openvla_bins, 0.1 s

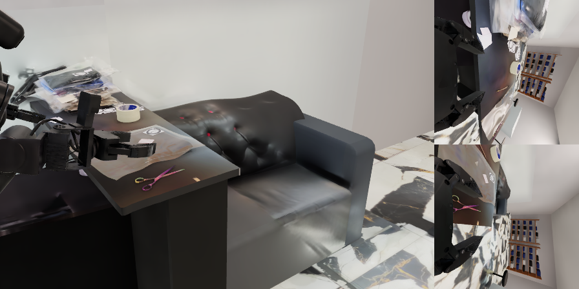R -186 -6 1116, 67 -5 74, 73 28 -63, 103. L -633 -88 1581, 89 25 37, 35 14 -93, 103. Camera 944, 0 -91 -41

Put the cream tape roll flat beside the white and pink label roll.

128 128 128 128 128 128 255 146 123 137 130 130 130 255
